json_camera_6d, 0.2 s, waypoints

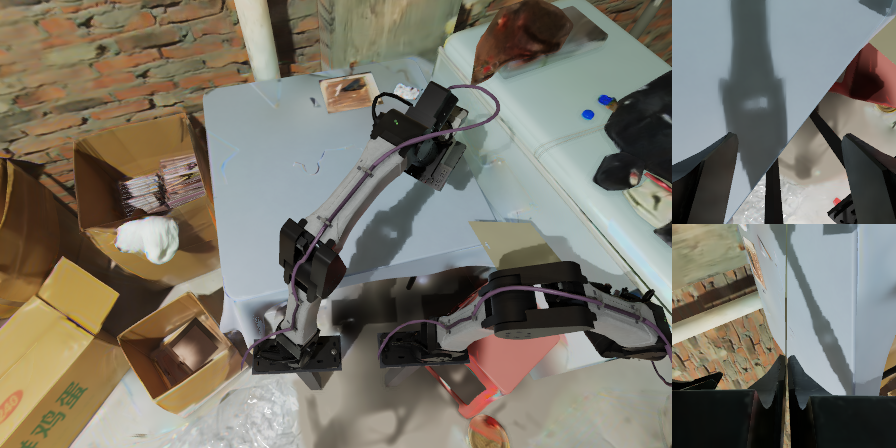R 449 105 815, -3 -58 81, -8 81 58, 2. L 191 -107 819, 44 2 90, 76 52 -38, 72. Camera 1639, -2 -48 -88
{"right": {"position": [0.449, 0.105, 0.815], "rotation": [0.996, 0.047, 0.072, -0.080, 0.814, 0.576], "gripper": 0.002}, "left": {"position": [0.191, -0.107, 0.819], "rotation": [0.479, -0.851, -0.216, 0.759, 0.525, -0.385], "gripper": 0.072}}

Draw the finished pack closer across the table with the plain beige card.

{"right": {"position": [0.456, 0.086, 0.800], "rotation": [1.000, -0.022, 0.004, 0.015, 0.812, 0.583], "gripper": 0.000}, "left": {"position": [0.054, -0.132, 0.805], "rotation": [0.315, -0.942, -0.117, 0.923, 0.333, -0.193], "gripper": 0.076}}
